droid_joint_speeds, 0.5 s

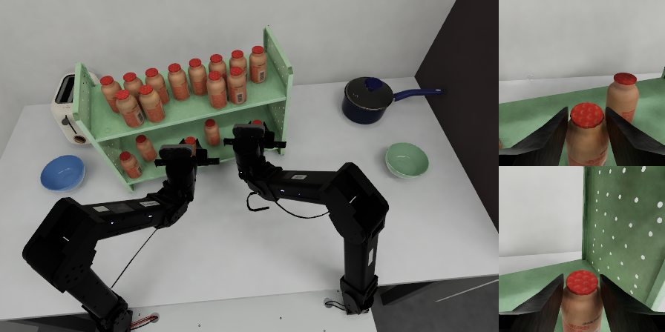R joints 40 106 62 36 51 5, 466 -92 158, 97 -19 -14, -19 -98 2, 36. L joints -37 97 44 44 -33 -4, 425 102 154, 99 -6 -15, -6 -100 -2, 35. Camera -118 -33 843, 54 -3 -84, -9 -100 -2

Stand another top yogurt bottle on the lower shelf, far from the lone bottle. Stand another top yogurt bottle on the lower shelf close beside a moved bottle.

[0.00, 0.00, 0.00, 0.00, 0.00, 0.00, 0.73, 0.00, 0.00, 0.00, 0.00, 0.00, 0.00, 0.74]
